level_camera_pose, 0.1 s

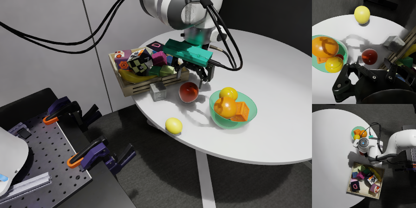R 124 408 510, -2 100 -1, -80 -1 59, 89. Camera 498, 0 71 70, 100 -1 0
R531602377498600499420499559089

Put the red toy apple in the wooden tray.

R532610378500600500420500560089
